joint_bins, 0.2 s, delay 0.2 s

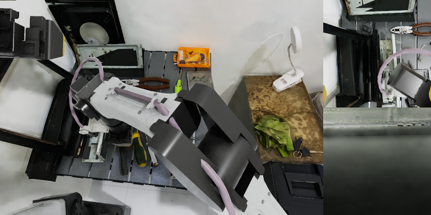R joints 59 137 109 -63 1 -36, 234 162 12, 0 0 -100, 100 9 0, 29. L joints 14 78 99 -83 6 11, 281 281 322, 48 2 -88, 2 -100 -1, 94. Camera 55 2 558, 46 10 -88, 11 -99 -6

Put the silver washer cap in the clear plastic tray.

128 127 126 130 129 128 48 128 128 128 128 128 128 255
